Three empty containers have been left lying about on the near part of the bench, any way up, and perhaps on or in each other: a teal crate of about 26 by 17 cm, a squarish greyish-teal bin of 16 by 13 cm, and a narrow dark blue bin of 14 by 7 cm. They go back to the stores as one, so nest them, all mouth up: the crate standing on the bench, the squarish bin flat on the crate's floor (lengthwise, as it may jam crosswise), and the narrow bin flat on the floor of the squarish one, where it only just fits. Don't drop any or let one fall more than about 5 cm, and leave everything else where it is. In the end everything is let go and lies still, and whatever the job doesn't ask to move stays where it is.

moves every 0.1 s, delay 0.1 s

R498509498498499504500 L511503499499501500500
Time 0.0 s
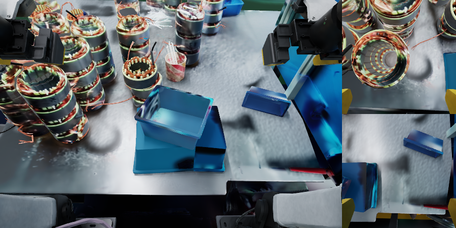C551 R564567340499589545600501501094 L428566337498588547600501503094

R495518496496499508500 L521505497498502500500
R489535493493497517480 L542511493497504500493
R484545492492495523480 L556514490496505501493
R479551490491494529466 L565514487496504501485
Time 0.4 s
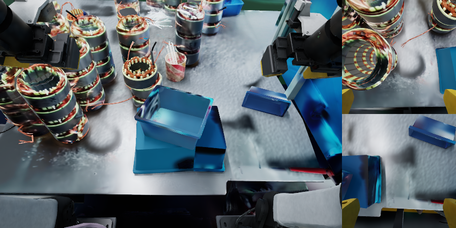C551 R563579337488593534599514499075 L442570336503591542600501492088

R475550490493493532474 L564514488497502501488
R473550492493493534463 L562515489497500502483
R473551494493493535474 L561517491496499502488
R472551495494493535465 L563519493495499502483
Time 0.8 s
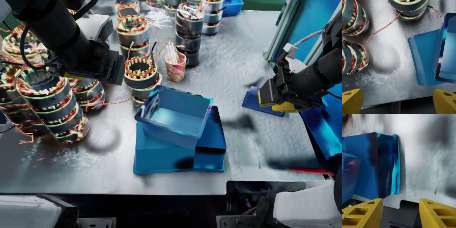C551 R557599332457588519590544496024 L467574331506593536598501480065

R473549495496494534476 L564519495496499501488
R472547493497496531494 L566515496497500500483
R472547492498497529500 L568510497499501499488
R475541492499498525500 L570509497499502499490
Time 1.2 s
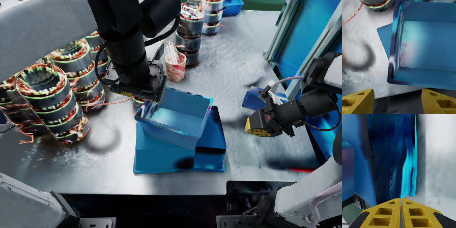C551 R549619327431572507571570492000 L490583327504596527596503474042

R478535494500499522500 L571510497499503498495
R485519499503500515500 L569510497498503498500
R491507502505501510500 L568510496498503498500
R496498505506501506500 L544505497
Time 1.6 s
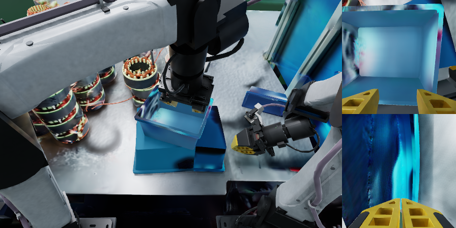C551 R544630324420560504559580490000 L514588326505597524595503467037

R498497506505501504500 L521501498
R499497505504501503500 L506494500
R499497505503501503500 L503492501
R499498505503501503500 L502494501
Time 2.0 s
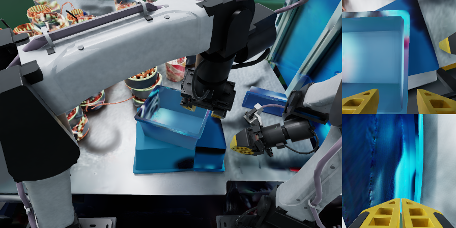C551 R544629325419559505558581491000 L519590325506597523594502467037

R499498505503501503500 L502495501
R500498504503501502500 L502496500
R500498503 L501498500
R501499502
